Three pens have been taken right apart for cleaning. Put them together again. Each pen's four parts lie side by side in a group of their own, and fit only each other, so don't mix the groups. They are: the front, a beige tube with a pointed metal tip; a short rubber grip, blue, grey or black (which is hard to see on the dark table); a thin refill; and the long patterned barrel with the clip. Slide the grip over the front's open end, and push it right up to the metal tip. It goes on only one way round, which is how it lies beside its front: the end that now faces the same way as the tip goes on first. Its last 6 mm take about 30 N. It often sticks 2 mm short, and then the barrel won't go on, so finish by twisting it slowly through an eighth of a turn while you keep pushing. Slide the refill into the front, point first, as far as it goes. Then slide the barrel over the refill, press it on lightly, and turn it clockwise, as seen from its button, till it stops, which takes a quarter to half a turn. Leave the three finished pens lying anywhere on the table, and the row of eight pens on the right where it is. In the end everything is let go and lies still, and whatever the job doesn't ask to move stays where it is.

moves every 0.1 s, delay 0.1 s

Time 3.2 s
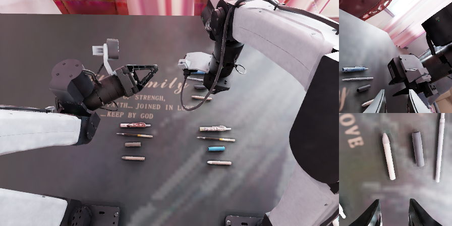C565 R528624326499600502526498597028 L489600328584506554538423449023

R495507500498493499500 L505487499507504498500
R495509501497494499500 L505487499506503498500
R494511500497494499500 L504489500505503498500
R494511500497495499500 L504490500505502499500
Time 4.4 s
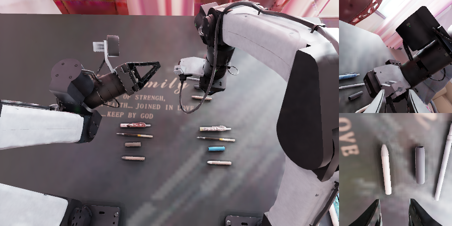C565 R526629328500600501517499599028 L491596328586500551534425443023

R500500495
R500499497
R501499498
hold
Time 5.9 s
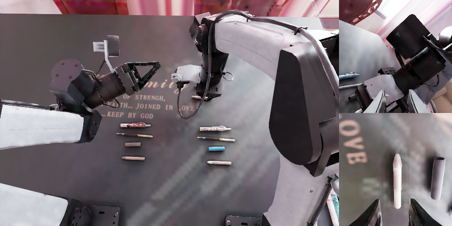C565 R524634326501600497514502599028 L491596328586501551534425443023

R498512502
R499512501
R499512501
R499513501
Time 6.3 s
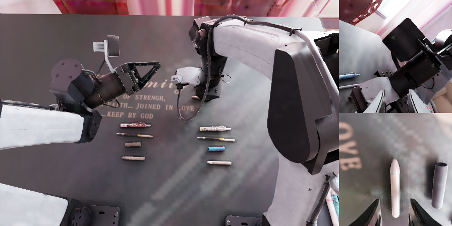C565 R524637326501600498514502599028 L491596328586501551534425443023

R499512501
R499510500
R499507500
R499505500
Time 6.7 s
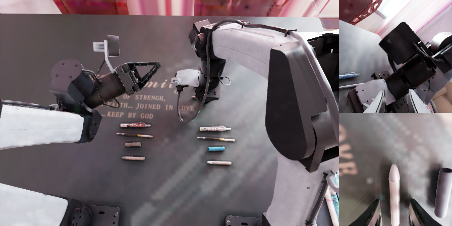C565 R524639326501600498514502599028 L491596328586501551534425443023

R499504500
R499504500
R499504500
R499504499
R499504499
R499504499
R500504499
R500504499
R500504499
R499504499
R500504499500501501471
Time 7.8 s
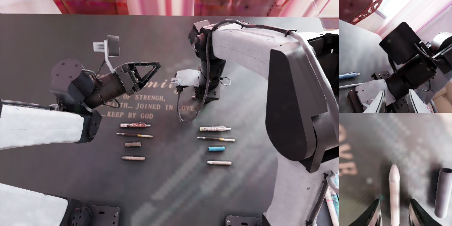C565 R524639326501600499513501599028 L491596328586501551534425443023

R500504498500501501471
R499504497499501501488
R499504496498500500493
R499504496498500500493
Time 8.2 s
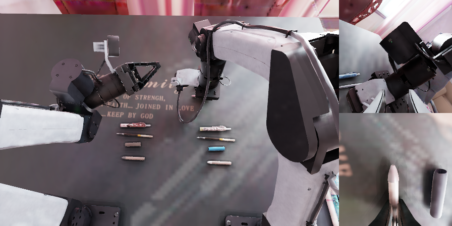C565 R524639327501600501513499599007 L491596328586501551534425443023

R500504496498501500493
R500497496
R500490496
R500482496501499501493
R500474496504498502493
R500465496511495503493
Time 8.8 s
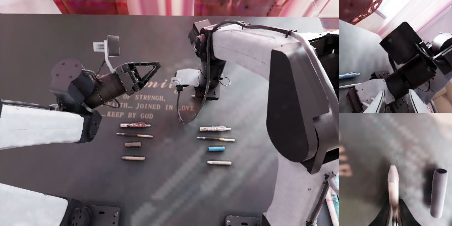C565 R524639327501600501514499599007 L491596328586501551534425443023

R501456498519492505493
R499450505526490506493
R497449513531489507493
R496454517532489506493
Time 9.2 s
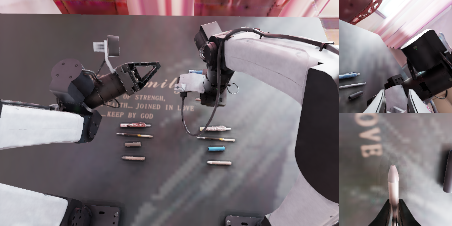C565 R526634321499600508510492599007 L491596328586501551534425443023

R496457518533489506493
R496457518534490505493
R496455519535490505493
R496453521536491504493
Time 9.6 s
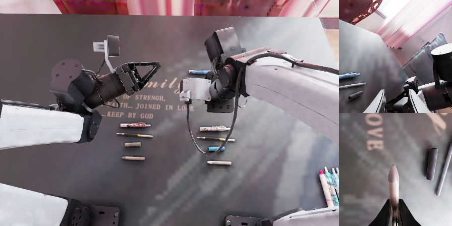C565 R526628319491595530502470595007 L491596328586501551534425443023

R496452521536491504493
R496451521537492504493
R496450520537493504493
R496448519538493504493 L507500492500504500500
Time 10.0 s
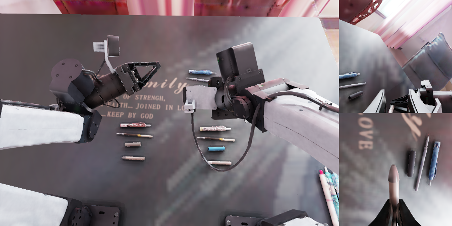C565 R527622318483583553496445584007 L491596328586501551534425443023

R495447519538494504493 L515500484500508500500
R495447519537495504493 L525500475500511500500
R495447519535496504493 L532500469500513500500
R495448518533497504493 L531500468500513500500
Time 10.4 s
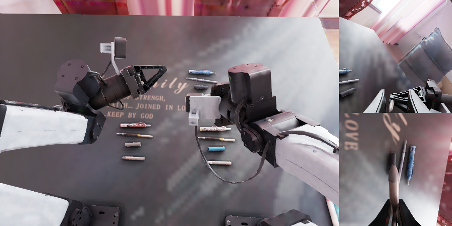C565 R527618318478567570493427568007 L497596324590501544530425441023

R495446516535497504493 L529500473500511500500
R495445514535497505493 L525499480500508500500
R496447513531498504493 L517499487500505500500
R495444513533499505493 L508499495
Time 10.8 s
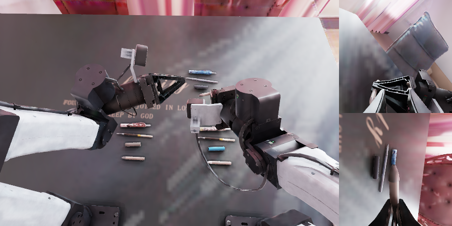C565 R526615318473552581492415552007 L507597316595501532522425438023

R493441511536499506493
R493443508538499506493 L499498502
R493443508537500506493 L499498502
R494443509534501506493 L499498502
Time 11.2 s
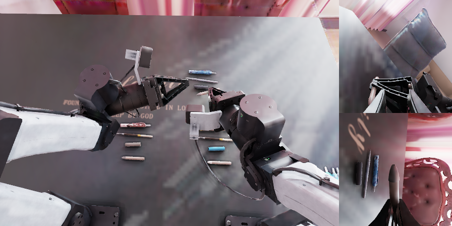C565 R524612317469534588493406534007 L508597314595501531521425438023

R494442509531502506493 L499498501
R495444508527503506493 L499498501
R495450506523503505493 L499498500
R496455505520504505493 L500498500
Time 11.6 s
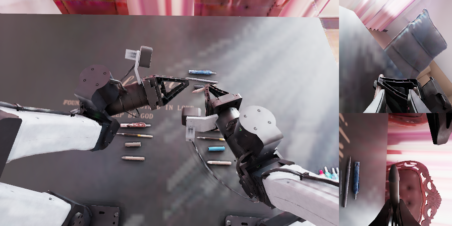C565 R521608317466520592495402519007 L508597315595501531521425438023

R499461505517504504493
R502465505515504504493
R504467505513504504493
R503469505512503504493
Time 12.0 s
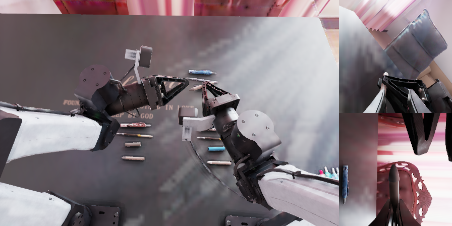C565 R519605317466512593496401511007 L508597315595501532522425438023

R503470505511503503493
R503471505510503503493
R502474505509503503493
R501477504508502503493
